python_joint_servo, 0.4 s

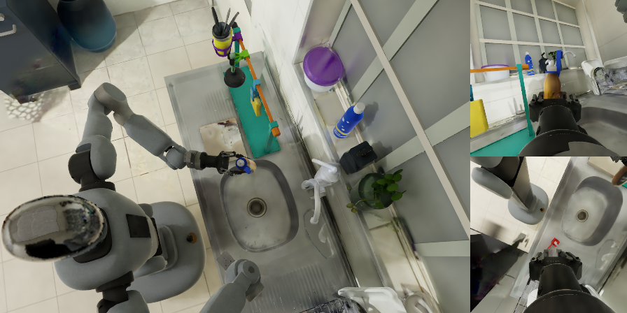R joints -92 -64 45 121 51 -8 -47, 346 -238 199, 1 -3 -100, 91 42 0, 27. L joints 63 -26 24 -111 -25 -30 -34, 491 148 181, 88 -44 17, -41 -89 -20, 53. Camera 347 -166 1444, 8 28 -96, 96 -29 0
right.servo_j([-1.613, -1.114, 0.793, 2.116, 0.893, -0.148, -0.814])
right.gripper.move(0.027)
left.servo_j([1.098, -0.459, 0.426, -1.942, -0.438, -0.526, -0.589])
left.gripper.move(0.053)

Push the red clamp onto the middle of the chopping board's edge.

right.servo_j([-1.875, -0.981, 0.681, 2.028, 1.141, -0.425, -0.526])
right.gripper.move(0.026)
left.servo_j([1.203, -0.674, 0.278, -1.997, -0.387, -0.356, -1.014])
left.gripper.move(0.012)
